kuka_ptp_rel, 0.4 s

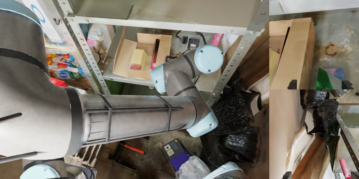R joints 44 -126 110 -94 -71 -41, 375 -373 421, 47 0 -88, 1 100 0, 88. L joints 33 -68 108 -138 -54 123, 562 -28 106, 54 23 -81, 10 -97 -20, 71. Camera 66 -5 744, 46 19 -87, 21 -97 -10

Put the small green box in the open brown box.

L: PTP_REL {A1 0.79, A2 4.09, A3 1.18, A4 -4.96, A5 -0.28, A6 1.24}
L: GRIP(70.1)
